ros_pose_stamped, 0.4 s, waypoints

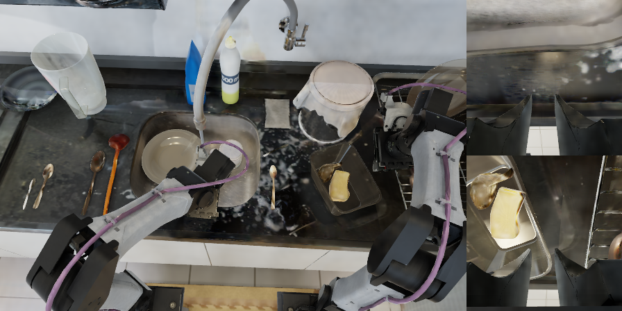R 335 -364 147, 37 -1 -93, 5 -100 3, 25. L 224 83 48, 29 0 -96, -5 -100 -1, 25. Camera -32 0 849, 48 1 -88, 4 -100 1
right_pose: {position: {x: 0.3349, y: -0.3641, z: 0.1472}, orientation: {x: 0.982, y: 0.029, z: 0.186, w: 0.011}}
right_gripper: {position: 0.0249}
left_pose: {position: {x: 0.2244, y: 0.0832, z: 0.0477}, orientation: {x: -0.989, y: 0.028, z: -0.145, w: 0.003}}
left_gripper: {position: 0.0247}

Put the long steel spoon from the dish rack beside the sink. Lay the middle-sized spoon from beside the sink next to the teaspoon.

right_pose: {position: {x: 0.3642, y: -0.4605, z: 0.1489}, orientation: {x: 0.981, y: 0.053, z: 0.186, w: 0.016}}
right_gripper: {position: 0.0252}
left_pose: {position: {x: 0.3098, y: -0.0671, z: 0.0550}, orientation: {x: -0.990, y: 0.009, z: -0.142, w: -0.015}}
left_gripper: {position: 0.0254}
